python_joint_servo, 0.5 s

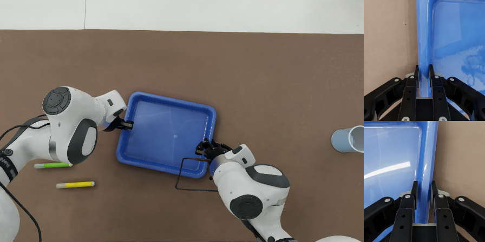R joints 27 8 0 -138 -60 172 94, 496 -102 23, 48 13 -87, -9 -98 -20, 21. L joints 4 16 -25 -119 -10 136 2, 552 201 21, -5 -23 -97, -20 -95 23, 19. Camera 444 12 865, 15 -2 -99, 0 -100 2
right.servo_j([0.463, 0.146, -0.005, -2.412, -1.044, 3.005, 1.636])
right.gripper.move(0.021)
left.servo_j([0.064, 0.280, -0.434, -2.082, -0.167, 2.370, 0.030])
left.gripper.move(0.019)

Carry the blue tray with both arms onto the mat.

right.servo_j([0.467, 0.141, -0.007, -2.415, -1.031, 3.004, 1.626])
right.gripper.move(0.050)
left.servo_j([0.064, 0.277, -0.434, -2.081, -0.169, 2.368, 0.030])
left.gripper.move(0.050)
